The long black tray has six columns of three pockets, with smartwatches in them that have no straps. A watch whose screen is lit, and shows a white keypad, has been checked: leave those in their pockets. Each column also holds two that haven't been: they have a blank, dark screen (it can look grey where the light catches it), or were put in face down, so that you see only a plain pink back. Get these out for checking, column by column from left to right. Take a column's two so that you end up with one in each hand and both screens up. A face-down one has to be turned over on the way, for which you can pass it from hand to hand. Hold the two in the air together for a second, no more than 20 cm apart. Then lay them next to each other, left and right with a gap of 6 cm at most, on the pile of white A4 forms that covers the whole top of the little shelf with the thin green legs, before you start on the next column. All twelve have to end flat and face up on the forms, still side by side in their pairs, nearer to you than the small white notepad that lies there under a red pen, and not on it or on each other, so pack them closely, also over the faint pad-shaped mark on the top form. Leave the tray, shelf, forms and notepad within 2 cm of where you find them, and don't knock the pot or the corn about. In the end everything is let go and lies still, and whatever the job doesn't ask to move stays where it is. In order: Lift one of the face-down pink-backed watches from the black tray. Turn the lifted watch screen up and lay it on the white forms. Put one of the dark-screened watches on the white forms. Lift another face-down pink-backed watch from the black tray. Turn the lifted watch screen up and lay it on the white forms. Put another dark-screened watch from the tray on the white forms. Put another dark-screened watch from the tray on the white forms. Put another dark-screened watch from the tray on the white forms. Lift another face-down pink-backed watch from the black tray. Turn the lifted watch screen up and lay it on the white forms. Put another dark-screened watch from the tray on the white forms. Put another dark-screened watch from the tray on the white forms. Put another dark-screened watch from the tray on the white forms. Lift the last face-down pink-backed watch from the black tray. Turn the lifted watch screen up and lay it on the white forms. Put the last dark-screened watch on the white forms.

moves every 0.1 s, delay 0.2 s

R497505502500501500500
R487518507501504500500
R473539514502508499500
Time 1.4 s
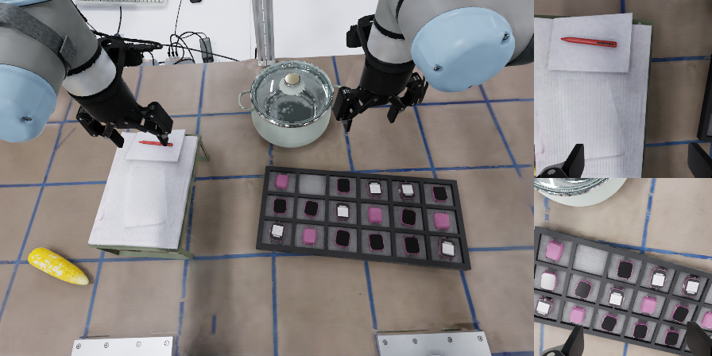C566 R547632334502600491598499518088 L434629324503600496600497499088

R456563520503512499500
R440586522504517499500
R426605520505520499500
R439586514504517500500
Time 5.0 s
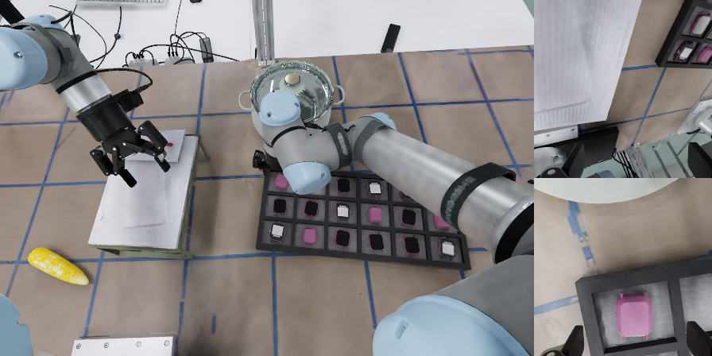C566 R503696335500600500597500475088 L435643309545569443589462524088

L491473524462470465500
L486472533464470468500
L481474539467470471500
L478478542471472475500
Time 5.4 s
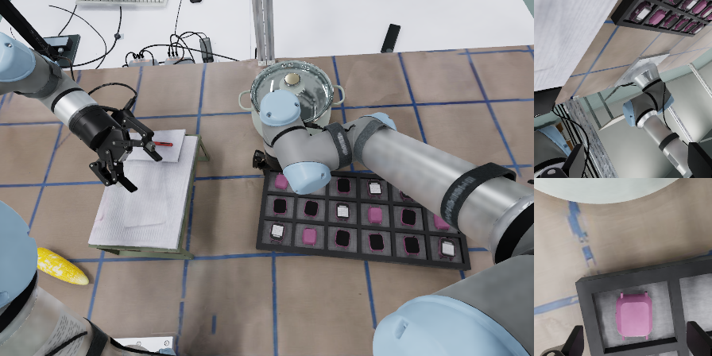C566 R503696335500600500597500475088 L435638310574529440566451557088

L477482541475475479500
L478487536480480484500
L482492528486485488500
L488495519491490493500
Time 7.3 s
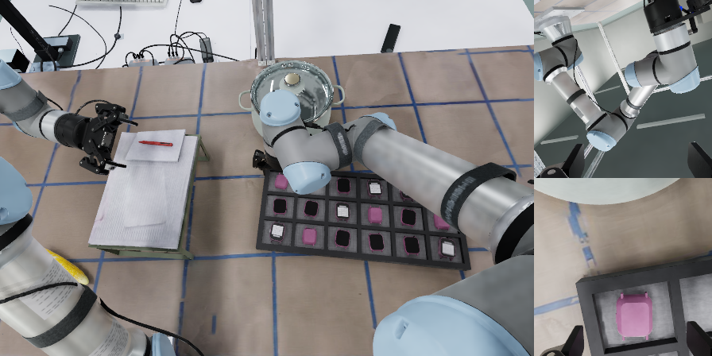C566 R502695335500600500597500475082 L427631325593486466527463589088

R502508498499500499489
R502512498
R501516498
R501518499
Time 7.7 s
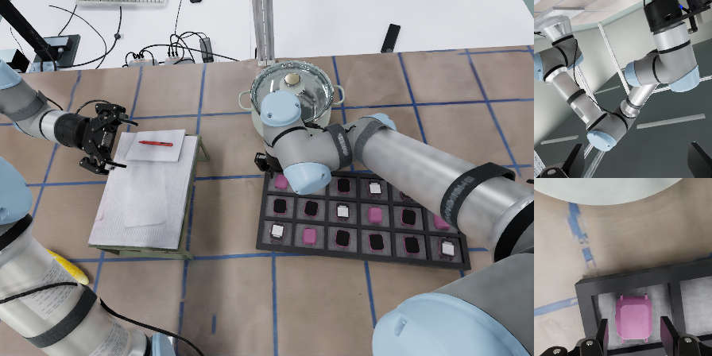C566 R503696336500600500597500475049 L427631325593486466527463589088

R500519499
R500515499
R500512499
R500508498
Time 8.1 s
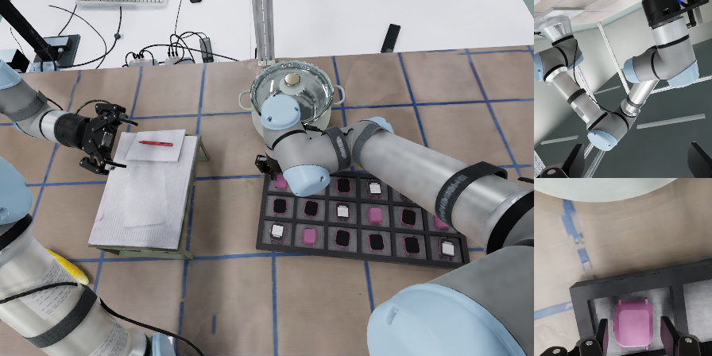C566 R503700336500600500597500475049 L427631325593486466527463589088

R500506498
R500504498500499500470
R500503498500499500470
R500502499500499500470
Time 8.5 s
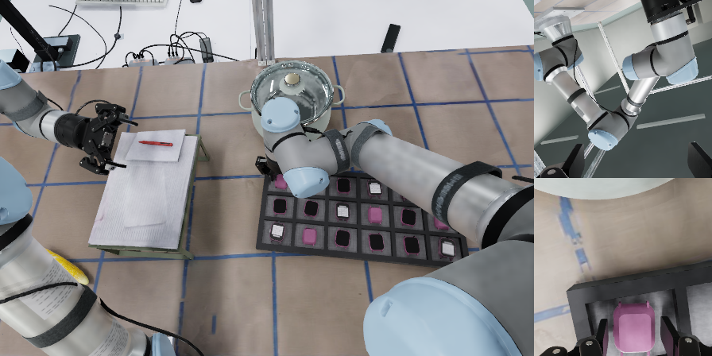C566 R503701336500600500597500475049 L427631325593486466527463589088

hold
R500501499500500500481
R500500500500500500481
R500492500500500500481
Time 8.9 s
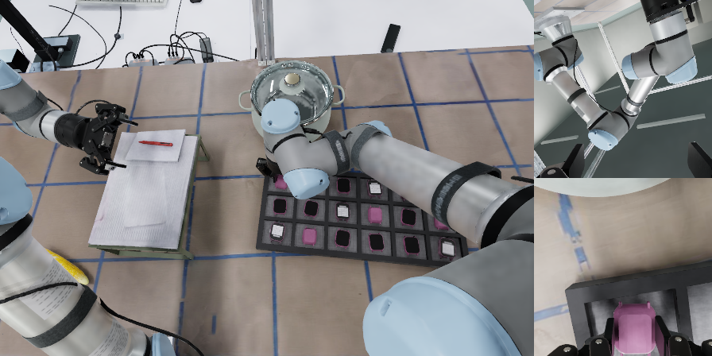C566 R503702335500600500597500476038 L427631325593486466527463589088

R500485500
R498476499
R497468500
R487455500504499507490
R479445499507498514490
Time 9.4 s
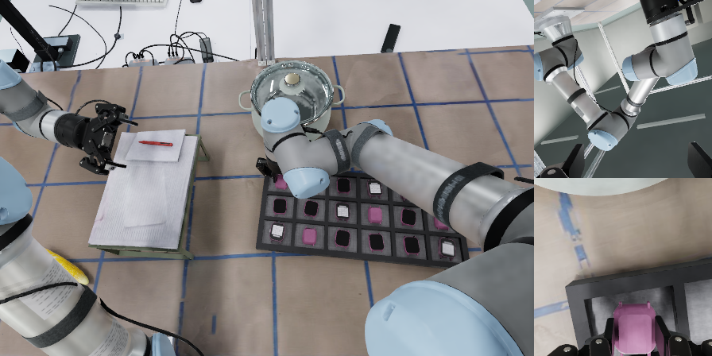C566 R503700335501600500597499476038 L427631325593486466527463589088

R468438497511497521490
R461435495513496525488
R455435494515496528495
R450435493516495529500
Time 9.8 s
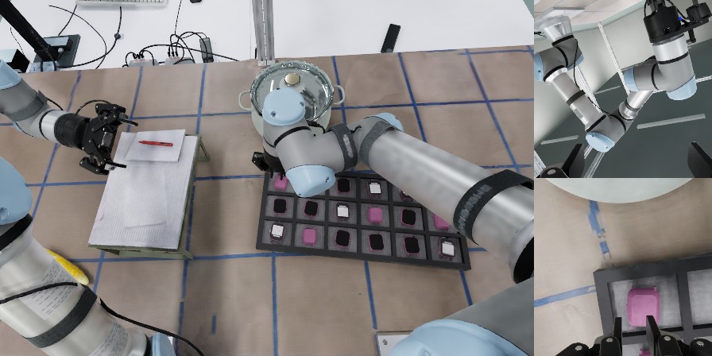C566 R499689334491600504597509477021 L427631325593486466527463589088

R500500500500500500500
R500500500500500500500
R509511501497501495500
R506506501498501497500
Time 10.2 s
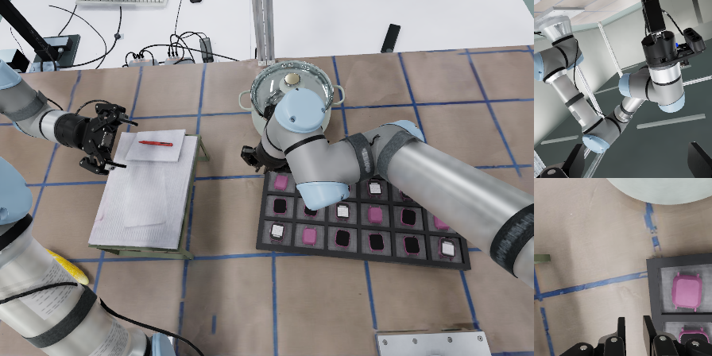C566 R490677333473595513594529482019 L427631325593486466527463589088

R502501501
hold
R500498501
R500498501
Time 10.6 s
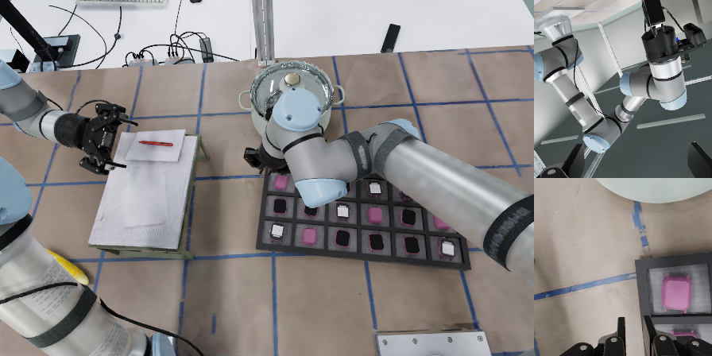C566 R492680333477597511595525481019 L427631325593486466527463589088

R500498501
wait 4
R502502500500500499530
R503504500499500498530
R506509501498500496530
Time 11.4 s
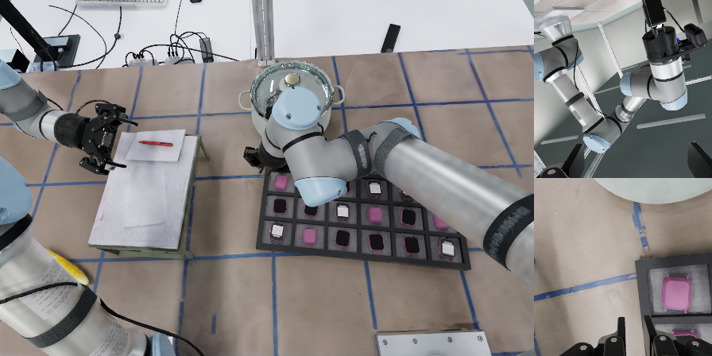C566 R492680333477597511595525480019 L427631325593486466527463589088

R509513501497501495530
R511517501496501493518
R512519500496501492500
R509516500497501494500
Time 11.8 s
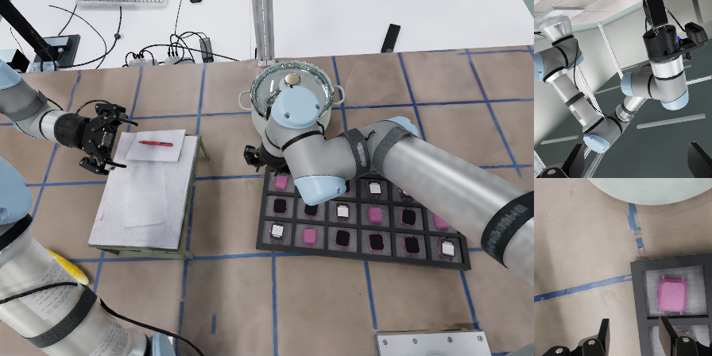C566 R493681334480597510595522480048 L427631325593486466527463589088

R509515500497501494500
R508515500497501494500
R508514500497501495500
R508514500497501495500
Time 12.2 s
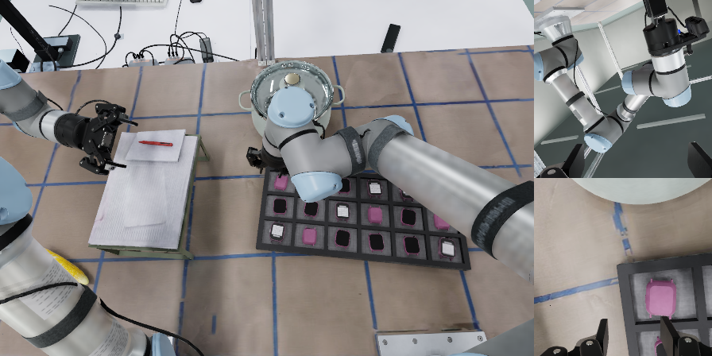C566 R496685334485599508596516478049 L427631325593486466527463589088

R508513500497501495500
R507513500497501495500
R506511500498501496500
R505510500498501496500
